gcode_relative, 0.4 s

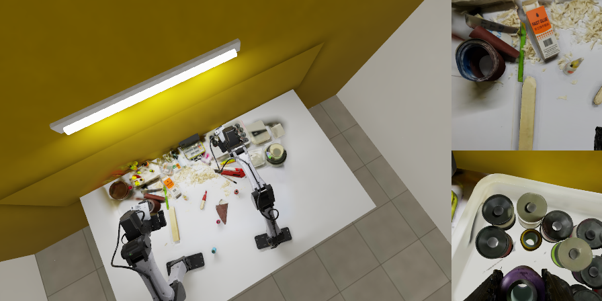R 595 -119 113, 55 23 -81, 40 -92 1, 26. L 277 288 297, 44 -4 -90, 0 -100 4, 94. Camera 205 -34 1314, 26 -7 -96, -27 -96 0

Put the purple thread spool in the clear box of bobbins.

T1 G91 G1 X0.0 Y-1.1 Z-26.3 A0.1 B0.6 C0.2 S19.2
